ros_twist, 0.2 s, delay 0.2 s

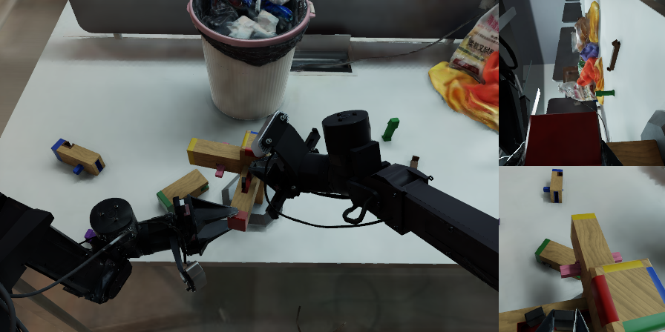R 374 10 188, 37 78 -50, 91 -42 2, 12. L 306 53 134, 31 -95 0, 0 0 -100, 44. Camera -2 12 716, 58 2 -81, 6 -100 2

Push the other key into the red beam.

right_twist: {linear: {x: 0.001, y: 0.000, z: -0.005}, angular: {x: 0.04, y: 0.06, z: -0.13}}
right_gripper: {position: 0.000}
left_twist: {linear: {x: 0.000, y: 0.000, z: 0.000}, angular: {x: 0.00, y: 0.00, z: 0.00}}
left_gripper: {position: 0.030}
